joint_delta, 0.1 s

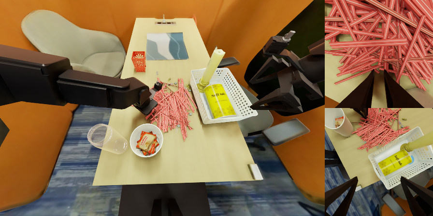R joints -70 77 65 -129 -92 15 75, 400 -245 220, 15 34 -93, 91 -42 -1, 99. L joints 72 -31 -105 116 82 47 -60, 459 81 18, 8 -10 -99, -66 -75 2, 21. Torso joints 120. Base. Camera 221 24 444, 51 -2 -86, -2 -100 1

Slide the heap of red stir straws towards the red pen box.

R500500500500500500500501 L505500503501504501492501 B500500500
